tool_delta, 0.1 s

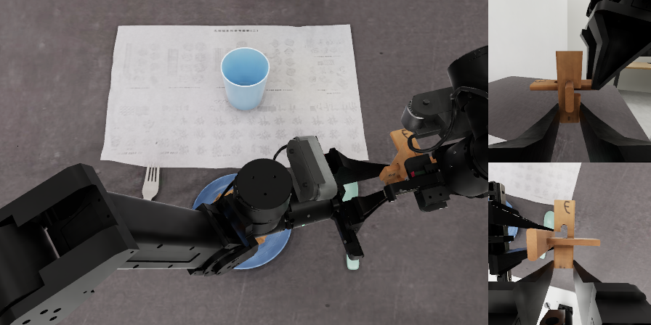R 230 554 245, -7 98 19, 97 2 26, 27. L 189 588 272, 96 1 27, 27 -1 -96, 27. Camera 712, 1 89 45, 100 -1 0

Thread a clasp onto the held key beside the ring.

R500500500500500500473 L498502506498499501473
